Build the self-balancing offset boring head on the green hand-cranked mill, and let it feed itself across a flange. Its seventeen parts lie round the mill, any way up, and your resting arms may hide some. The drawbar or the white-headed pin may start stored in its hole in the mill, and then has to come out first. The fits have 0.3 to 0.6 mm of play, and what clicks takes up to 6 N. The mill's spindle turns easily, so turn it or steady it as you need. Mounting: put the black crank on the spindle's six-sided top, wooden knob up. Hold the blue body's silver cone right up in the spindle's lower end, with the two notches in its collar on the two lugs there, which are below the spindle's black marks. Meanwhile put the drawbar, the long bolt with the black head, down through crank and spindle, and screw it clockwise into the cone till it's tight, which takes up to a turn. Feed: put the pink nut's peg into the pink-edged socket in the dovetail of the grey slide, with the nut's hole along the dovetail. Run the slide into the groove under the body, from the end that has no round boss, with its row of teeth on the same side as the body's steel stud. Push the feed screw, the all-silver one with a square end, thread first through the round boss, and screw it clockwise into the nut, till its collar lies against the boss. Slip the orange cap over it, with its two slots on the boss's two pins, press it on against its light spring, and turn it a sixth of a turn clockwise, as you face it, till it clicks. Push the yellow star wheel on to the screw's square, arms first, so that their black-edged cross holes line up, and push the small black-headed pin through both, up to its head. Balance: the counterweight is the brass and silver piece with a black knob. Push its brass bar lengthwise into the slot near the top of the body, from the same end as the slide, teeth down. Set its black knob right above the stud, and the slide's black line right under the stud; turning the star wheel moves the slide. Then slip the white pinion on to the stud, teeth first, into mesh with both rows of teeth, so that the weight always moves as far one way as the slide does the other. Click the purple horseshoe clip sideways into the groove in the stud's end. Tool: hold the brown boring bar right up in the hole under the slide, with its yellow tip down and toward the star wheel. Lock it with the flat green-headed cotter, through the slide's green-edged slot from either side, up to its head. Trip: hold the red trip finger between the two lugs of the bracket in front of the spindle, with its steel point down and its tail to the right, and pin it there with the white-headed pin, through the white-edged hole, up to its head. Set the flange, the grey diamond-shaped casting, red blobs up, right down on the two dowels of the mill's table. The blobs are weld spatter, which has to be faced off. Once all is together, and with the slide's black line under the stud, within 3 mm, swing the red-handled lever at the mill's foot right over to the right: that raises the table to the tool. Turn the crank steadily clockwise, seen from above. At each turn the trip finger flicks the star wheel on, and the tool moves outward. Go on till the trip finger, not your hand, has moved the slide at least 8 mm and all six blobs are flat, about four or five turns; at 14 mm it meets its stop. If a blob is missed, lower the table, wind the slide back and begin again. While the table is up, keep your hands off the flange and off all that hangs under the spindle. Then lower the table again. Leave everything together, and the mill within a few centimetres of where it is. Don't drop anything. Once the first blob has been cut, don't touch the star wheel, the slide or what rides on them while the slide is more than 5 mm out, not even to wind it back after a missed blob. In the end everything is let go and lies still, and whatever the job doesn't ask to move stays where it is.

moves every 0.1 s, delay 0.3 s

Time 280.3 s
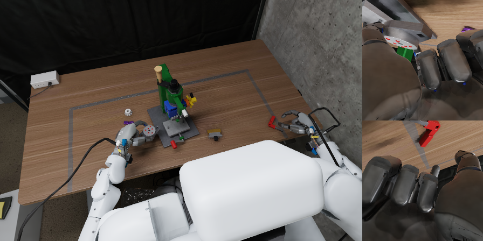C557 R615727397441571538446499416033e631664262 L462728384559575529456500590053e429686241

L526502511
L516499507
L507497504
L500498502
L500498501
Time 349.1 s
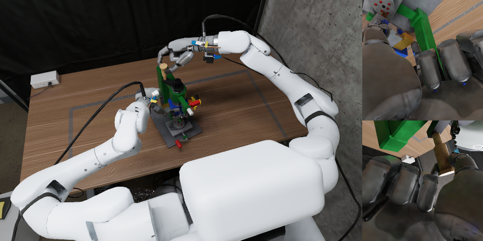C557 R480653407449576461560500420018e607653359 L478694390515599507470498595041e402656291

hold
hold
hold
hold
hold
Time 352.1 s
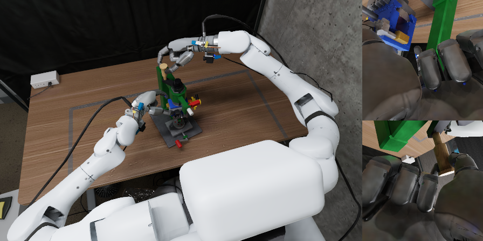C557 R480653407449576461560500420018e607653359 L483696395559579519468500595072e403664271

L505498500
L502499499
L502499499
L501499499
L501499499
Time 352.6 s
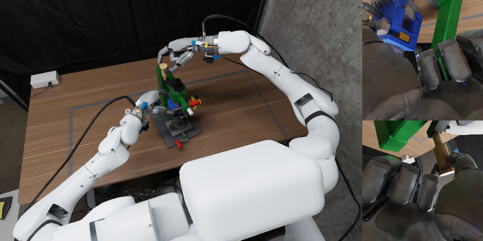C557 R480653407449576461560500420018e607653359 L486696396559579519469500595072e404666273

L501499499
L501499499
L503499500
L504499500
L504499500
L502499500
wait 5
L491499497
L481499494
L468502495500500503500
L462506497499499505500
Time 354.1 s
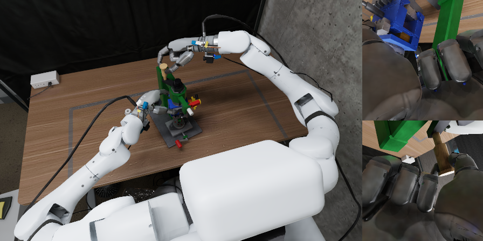C557 R480653407449576461560500420018e607653359 L485695395560578519470500595072e403664272

L459518509497500515494
L459528519495502524494
R501501502 L460531526494503528492
R503501504 L461530528493503528495
R507501509 L463531528493503528493
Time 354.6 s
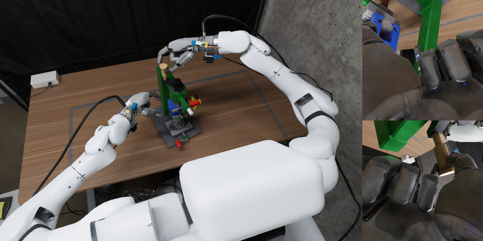C557 R480653407449576461560500420018e607653359 L470702396543589514472498596069e401658272

R510501512 L463531528493503529495
R512501513 L464532527493504529494
R514501512 L465533527493504529500
R515501511 L464533526493503529500
R516501510 L465533525493503528500
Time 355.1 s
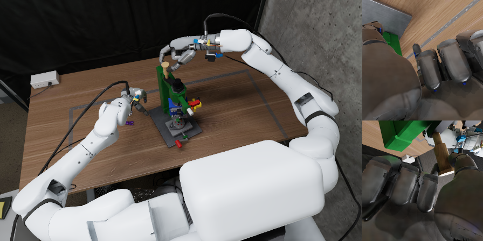C557 R483653410448576461561500421018e607653359 L451718409493600502480497598056e404659291

R513501508 L472527520494502521500
R510501506 L479521514495502516500
R506501504 L487511507498501509500
R504501503 L495504502
R503501503 L497501500
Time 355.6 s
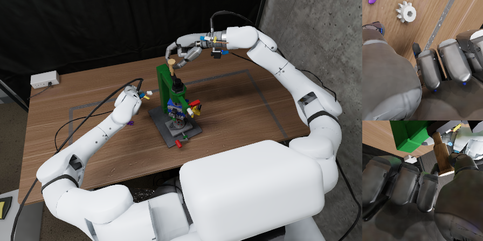C557 R488653413448576461561500421018e609652359 L436732420453588494486500599054e411659306

R503501503 L497500501
R503501503 L497500501
R503501503 L498500500
R503501503
R502501502
R502501502
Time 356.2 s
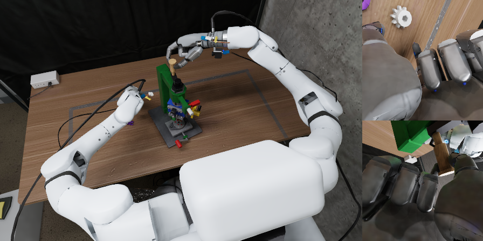C557 R488653413449576461561500421018e609652359 L435733420451587493486500599054e413659309

R501501502
R501501502
R501501502
R501501502 L493508502
R501501501 L487515505
R502501502 L484519504499499500500
R503501502 L488518503
R504501502 L491514503
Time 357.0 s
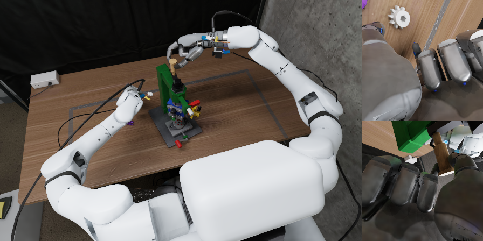C557 R489653413449576461561500420018e609652359 L433735422450587494486499599054e413659309

R503501502 L495509501
R503501502 L496508499
R504501502 L497508499
R505501502 L497509499
R503501502 L498506499
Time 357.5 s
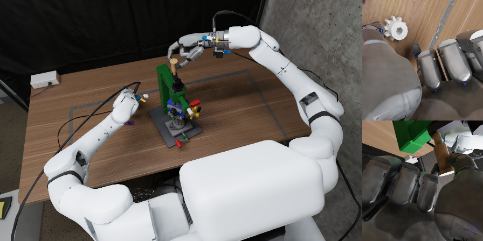C557 R490653413449576461561500420018e610652358 L428740423450587493485499599054e414660309

R502501502 L499506499
R502501502 L498507499
R503501502 L497509499
R502501502 L498507499
R502501502 L500504499
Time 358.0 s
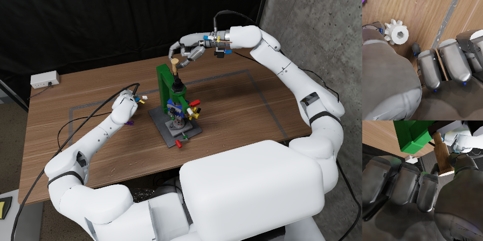C557 R490653414449576461561500420018e610652358 L427742422450586493485499599054e414661309

R501501501 L501502499
R501501501 L501502500
R501501501 L501502500
R501501501
R501501501
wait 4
L500500500499500500460
L500500500499500501460
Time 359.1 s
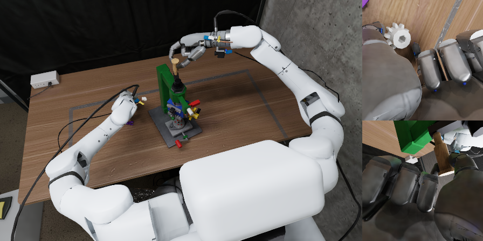C557 R491653414449576461561500420018e610652358 L426744422450587493485500599054e414661309

L499499500500500501474
L499501498500500500474
L499501498500499500474
L499501498
hold
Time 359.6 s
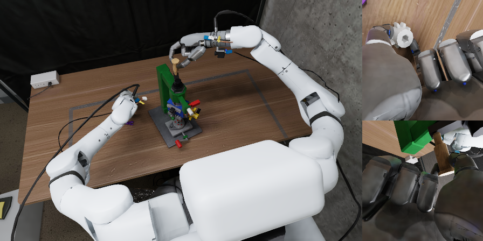C557 R491653414449576461560500420018e610652358 L426744423450586493486500599029e415661309

hold
hold
L500488499
R500500500 L500476500
L510463493507497493490
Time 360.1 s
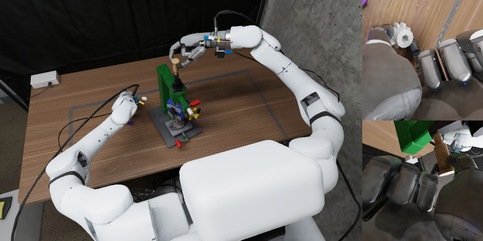C557 R491653414449576461560500420018e610652358 L426744422450586493485500599029e413661308

L521456486515493485490
L530465473519491479490
L536475466520490477490
L538480462520489476490
L539481462520489476490
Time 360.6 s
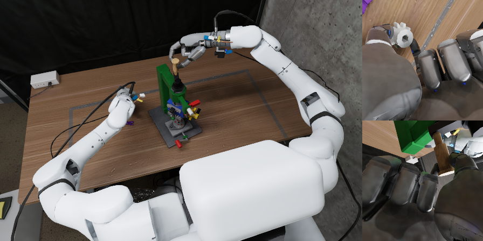C557 R491653414449576461560500420018e610652358 L433729416466594503475488596029e408661297

L537480461520489476490
L537481461520490476490
L536481461519489476490
L536482461519489476490
L537481462519489476490
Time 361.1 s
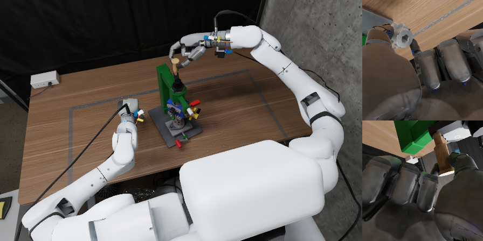C557 R491653414449576461560500420018e610652358 L451718400503593536449470581029e409671272

L535483461519488476490
L535483462519488475490e556529441
L535484462519489475479
L530490472515490479479
L526495483511492484479
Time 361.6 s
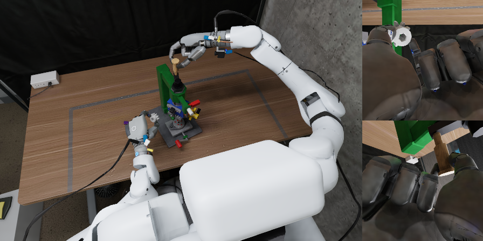C557 R491653414449576461560500420018e610652358 L470706383527567569424472558024e425684250

L521497502506496492490
L516501515501499497490e528513507
L507499514e518508507
L500498506
L497499502
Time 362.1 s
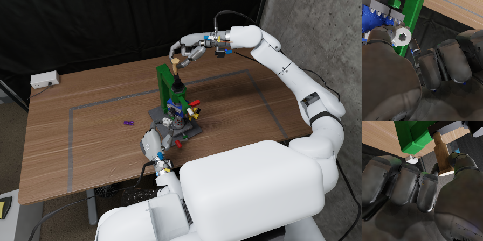C557 R491653414449576461560500420018e610652358 L482703377533548581413482546024e444692238

L497498502
L497498502
L497498502
L497498502
L497498502
L497497502
L498498501
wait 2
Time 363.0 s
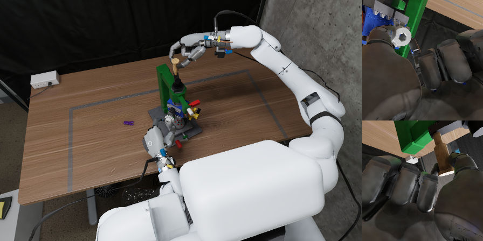C557 R491653414449576461560500420018e610652358 L483703379533547582413482545024e447693239

hold
L499499501500506498490
L499499502500511496490
L495498502501513497490
L495498502501513497490
L495499501500508499490
L496500500
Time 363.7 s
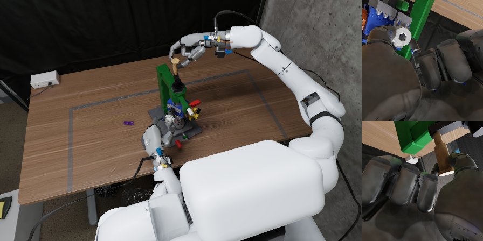C557 R491653414449576461560500420018e610652358 L483702380545545577418486556024e441691239

hold
L502501499
hold
hold
hold
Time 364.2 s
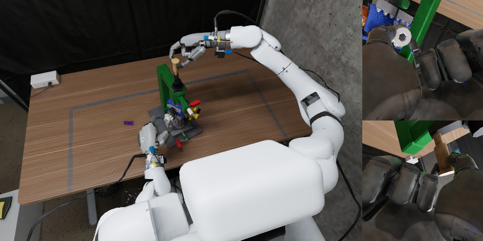C557 R491653414449576461560500420018e610652358 L481702380551545574422487561024e435688239

hold
L503500501499500498490
L504499503498500497490
L505499505
L504497506
L504498507
L505498507
L503498506
L503498506
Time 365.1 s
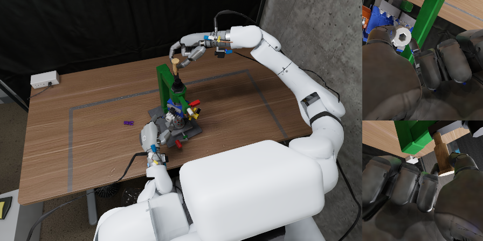C557 R491653414449576461560500420018e610652358 L483702382552545573422490561024e436689240

L504498507
L503498505
L503498505
L504498506
L503498506
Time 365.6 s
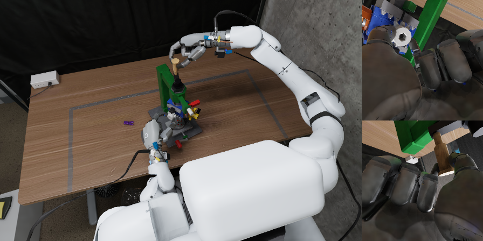C557 R491653414449576461560500420018e610652358 L485702385552545573422490561024e438691243

L503498506
L504498506
L503498505
L503497505
L503497505
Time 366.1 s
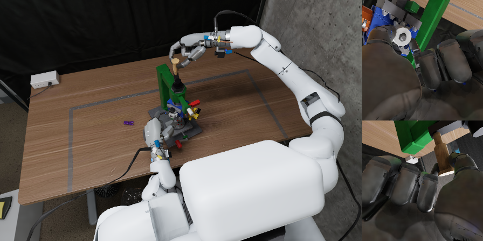C557 R491653414449576461560500420018e610652358 L486702387552545573422490561024e439692244

L502497504
L501497502
L500500500
hold
hold
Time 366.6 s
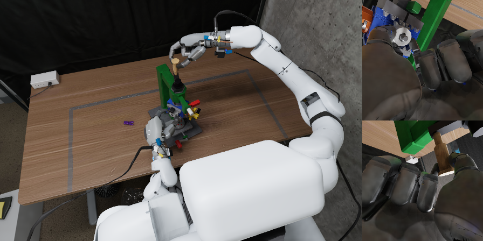C557 R491653414449576461560500420018e610652358 L487703388551545573422490561024e439693246

hold
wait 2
L500501500
L500501500499500500532
L500500500499500500532
L500500500500500500524
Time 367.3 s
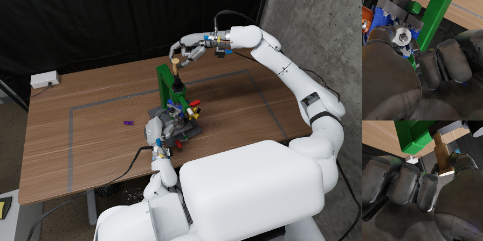C557 R491653414449576461560500420018e610652358 L487703388551545573422490561024e439693246

hold
hold
hold
hold
hold
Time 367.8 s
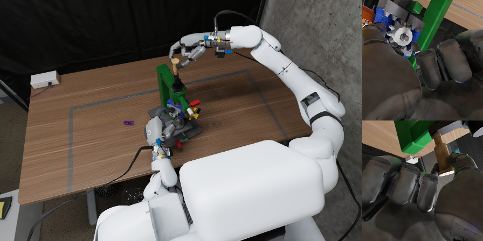C557 R491653414449576461560500420018e610652358 L487702388552545573422490562050e438692245

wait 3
L493495491
L487489482
L478489479497502505500
L472493481495504510500
L468505495491507519494
L468516508488510526494
L467518517488512529493
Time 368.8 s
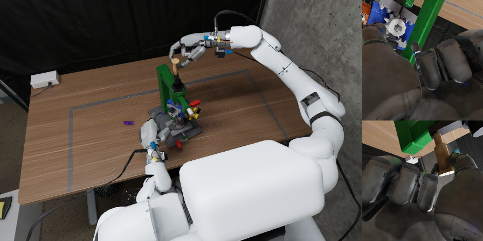C557 R491653414449576461560500420018e610652358 L480700381550551570424488564050e430686242

L467516519489512529500
L467517519488512529494
L468520518487512529500
L468519519488511529494
L468520519488511528500
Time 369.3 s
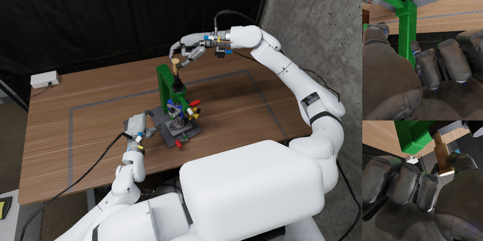C557 R491653414449576461560500420018e610652358 L465712386530584545449475582040e411672252

L470521518487512528494
L468521518487512528500
L469521519487511528500
L469521519487511528500
L472521519487512527500
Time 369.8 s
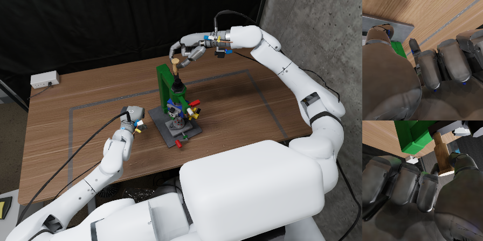C557 R491653414449576461560500420018e610652358 L450724393490597521480478596028e403664269

L471521519487511527500
L476516516490509522500
L483512512492507516500
L491506507496503508500
L497502503
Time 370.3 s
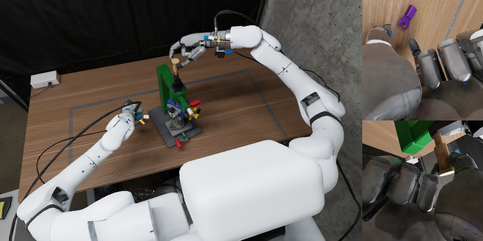C557 R491653414449576461560500420018e610652358 L436735401449586506506497600028e404663284

hold
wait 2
L495506504
L489513509
L487515510
L489514507
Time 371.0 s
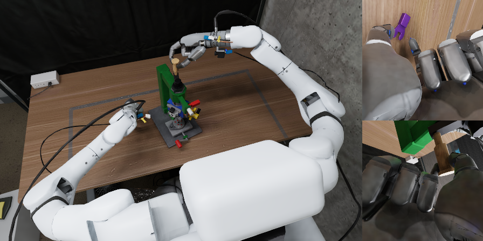C557 R491653414449576461560500420018e610652358 L433737403443582504509500600028e406663290

L491511506
L496506503
L496505502
L497505502
L496507501
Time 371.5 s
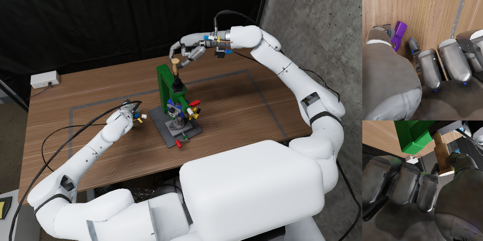C557 R491653414449576461560500420018e610652358 L428743406443582504508501600028e407664291

L498504500
L499505500
L498506500
L497508499
L498506499
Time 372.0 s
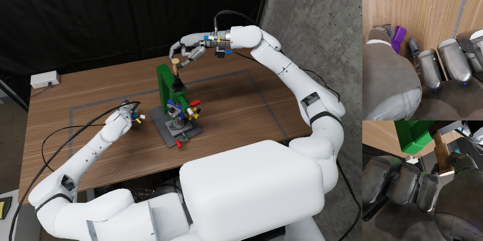C557 R491653414449576461560500420018e610652358 L426745407443582504508500600028e407665292

L500504499
L501502499
L502501499
L502501499
L502501499
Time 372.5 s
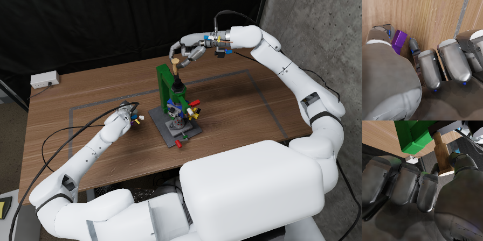C557 R491653414449576461560500420018e610652358 L425747407443582504508500600028e408665292

L502501499
L502501499
L501501499
hold
hold
L501501499500500500472
L501501499500500500472
L501500500501500500493
L501500500500499500494
L500500500500500500494
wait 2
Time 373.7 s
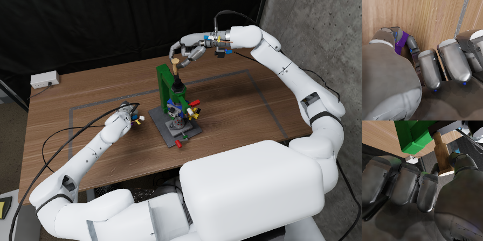C557 R491653414449576461560500420018e610652358 L425747407443582505508500600009e408665291

hold
hold
L499487500
L500475500
L511465497506494492494
L522464493511489483494
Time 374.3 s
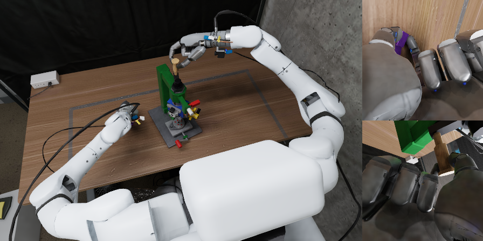C557 R491653414449576461560500420018e610652358 L426747406443582504508501600009e407665290

L531476484513486478494
L534485480514485476494
L537490478514484475494
L536491477514484475494
L536491477514484474494
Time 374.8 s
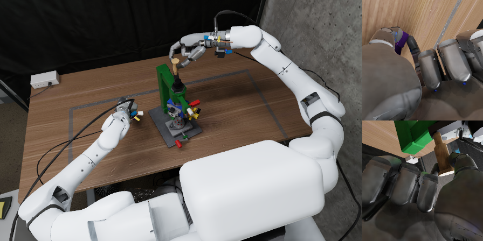C557 R491653414449576461560500420018e610652358 L436732402467594511488484598009e405666280

L537491477514484474494
L537491477513484474494
L537491477513484474494
L536491478514483474494
L536491478513483474494
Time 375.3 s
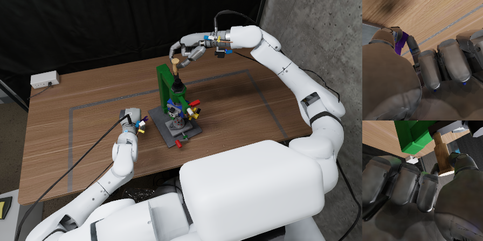C557 R491653414449576461560500420018e610652358 L453726393503595532452473583009e414677263

L536493477513483474494
L534492478513483474494
L533494478512484474494
L531495479512484475494
L526499493507489483494
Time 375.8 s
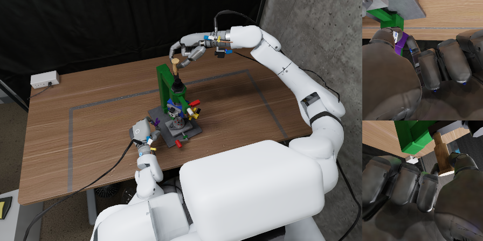C557 R491653414449576461560500420018e610652358 L473718383530572563419485556009e439691246

L523503507503494490494
L518500518502498496494
L515498522
L508498514
L503499506
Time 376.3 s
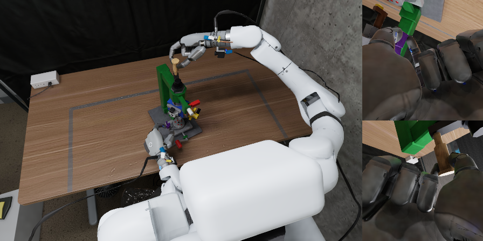C557 R491653414449576461560500420018e610652358 L484717383535558574410499544009e458696240

hold
hold
hold
hold
L499498501499499501494
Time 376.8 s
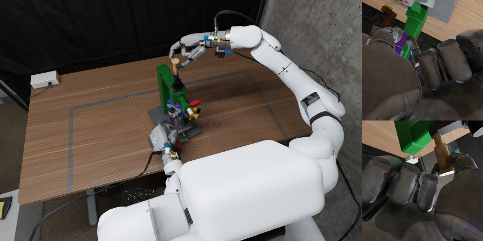C557 R491653414449576461560500420018e610652358 L486717386535557574410499544009e461698244

L499496501497499502494
L501491502
L501488502
L501492501
L501493501
L500493500
L500492500
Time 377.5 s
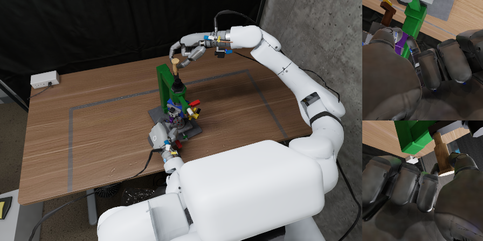C557 R491653414449576461560500420018e610652358 L485715387534560573410498543009e461698246

L500493500
L501491500
L500492501
L500491501
L499489502
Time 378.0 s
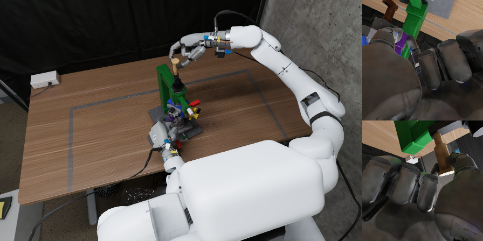C557 R491653414449576461560500420018e610652358 L486713387534561572410499543009e461698246

L499488502502499500494
L499489503503499500494
L499488504503499500494
L498489504
L498490503
